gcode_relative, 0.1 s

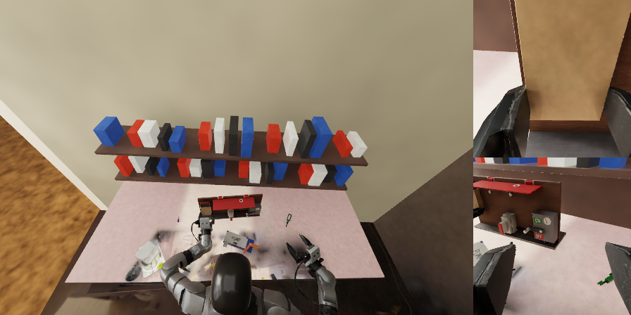R 237 -263 184, 84 54 -5, 54 -84 0, 71. L 400 174 82, 99 15 -1, 15 -99 0, 54. Camera -69 12 1021, 70 1 -72, 4 -100 3

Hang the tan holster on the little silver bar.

T1 G91 G1 X0.0 Y0.0 Z0.0 A0.0 B0.0 C0.0 S71.9
T2 G91 G1 X0.0 Y0.0 Z0.0 A0.0 B0.0 C0.0 S69.5
